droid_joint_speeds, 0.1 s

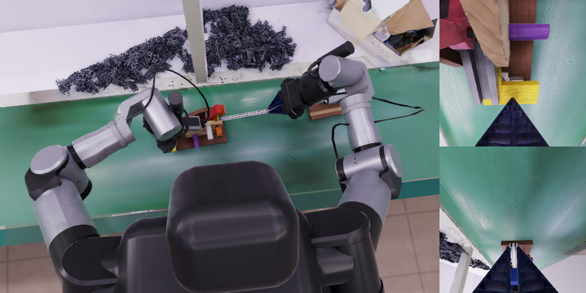R joints -39 -40 13 -62 -77 87 -1, 397 -213 81, -3 50 -86, -100 -6 0, 11. L joints -56 39 -61 -93 57 86 112, 345 130 58, 0 2 -100, -100 -7 0, 0. Camera 82 -11 1159, 20 -2 -98, -11 -99 0

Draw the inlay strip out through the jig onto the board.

[-0.12, -0.10, -0.05, 0.43, -0.07, 0.07, -0.37, 1.00, 0.00, 0.02, 0.01, -0.08, 0.04, 0.06, -0.03, 1.00]
